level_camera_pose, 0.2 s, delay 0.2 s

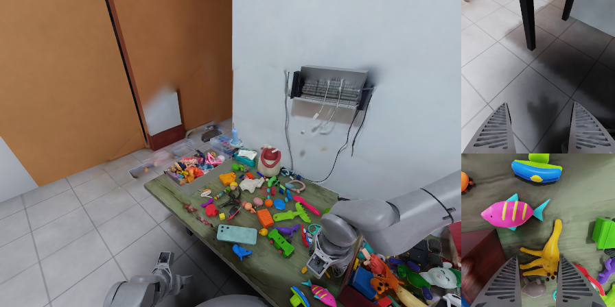R 313 653 328, 21 95 21, -64 -2 76, 75. L -224 840 363, 0 88 48, 100 0 0, 119. Base. Camera 670, 0 54 84, 100 0 0
R578663332521595521436498576075 L444710341500588548600500500119 B500500500

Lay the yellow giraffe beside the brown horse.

R578654332522595521436498576070
